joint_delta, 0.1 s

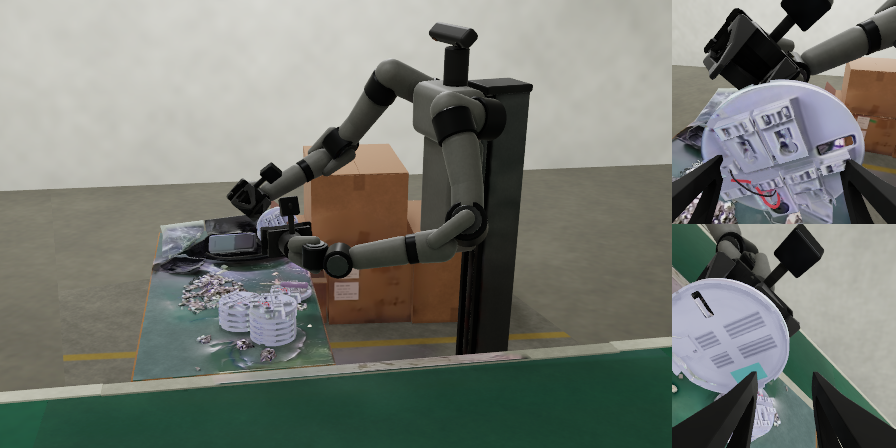R joints -23 30 -28 -64 29 -67 -73, 474 -73 223, 0 100 -1, 71 0 70, 34. L joints -12 39 -30 -97 35 -11 -64, 438 -5 190, -1 -100 -2, -100 1 0, 75. Camera 920 1698 850, -32 -88 -34, -94 35 0

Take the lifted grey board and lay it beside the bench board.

R500499501501501500498501 L498499506503503499499460
